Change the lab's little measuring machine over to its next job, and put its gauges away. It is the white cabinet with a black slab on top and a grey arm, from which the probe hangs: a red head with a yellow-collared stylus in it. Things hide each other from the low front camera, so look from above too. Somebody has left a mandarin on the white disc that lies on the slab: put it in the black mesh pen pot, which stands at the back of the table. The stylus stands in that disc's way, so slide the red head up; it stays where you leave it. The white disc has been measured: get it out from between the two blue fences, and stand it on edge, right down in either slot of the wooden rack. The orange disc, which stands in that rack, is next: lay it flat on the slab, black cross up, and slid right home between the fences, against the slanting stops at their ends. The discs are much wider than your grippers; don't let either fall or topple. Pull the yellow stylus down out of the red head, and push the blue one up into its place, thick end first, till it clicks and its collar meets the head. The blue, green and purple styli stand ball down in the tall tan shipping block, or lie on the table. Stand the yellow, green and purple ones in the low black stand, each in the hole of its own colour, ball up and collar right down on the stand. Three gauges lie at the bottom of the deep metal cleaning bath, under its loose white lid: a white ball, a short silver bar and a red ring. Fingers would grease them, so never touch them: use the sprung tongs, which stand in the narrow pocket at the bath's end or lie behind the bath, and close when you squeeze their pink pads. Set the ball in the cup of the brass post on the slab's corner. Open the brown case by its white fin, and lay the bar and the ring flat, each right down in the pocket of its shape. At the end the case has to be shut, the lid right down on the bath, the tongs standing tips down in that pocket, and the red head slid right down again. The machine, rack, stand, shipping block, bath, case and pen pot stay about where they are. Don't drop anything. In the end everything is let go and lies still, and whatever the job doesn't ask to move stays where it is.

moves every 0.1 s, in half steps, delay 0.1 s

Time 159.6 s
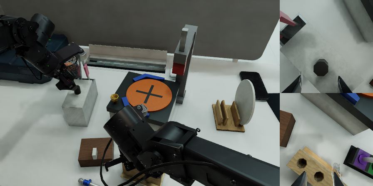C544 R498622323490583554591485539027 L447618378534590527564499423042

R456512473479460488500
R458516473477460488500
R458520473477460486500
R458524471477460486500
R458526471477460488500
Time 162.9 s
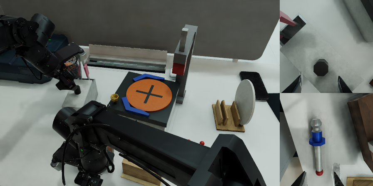C544 R472640312491600501529501596027 L447618378534590527564499423042

R500496498
R500496498
R499498496
hold
hold
R500496498
R500496498
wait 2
R498512498
R498528498
R496524499
R494524501
R494528501502500500500
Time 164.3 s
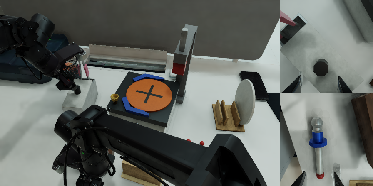C544 R472643311491600501529502596027 L447618378534590527564499423042

R496532499
R496522501
R496518503
R498520502
R498524502
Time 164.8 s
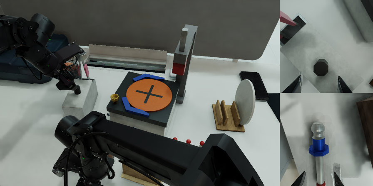C544 R471647311490599502529501596027 L447618378534590527564499423042

R498524502500500498500
R498524502
R498518500
R500512500
R500508500
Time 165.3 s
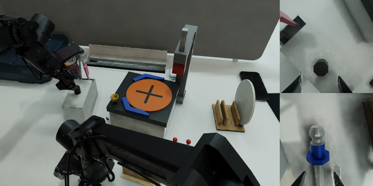C544 R471650311491600501529502596027 L447618378534590527564499423042

R500508502
R498506502
R498506502
R498506502
R498506502
R498506502
R500504500
hold
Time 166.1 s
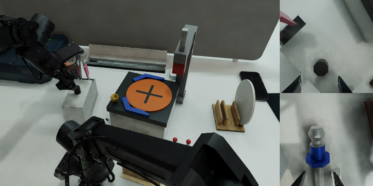C544 R471651311491600501529502596027 L447618378534590527564499423042

hold
R500502500500500498472
R500502500500500498472
R500500500500500498486
R502500500500500498493
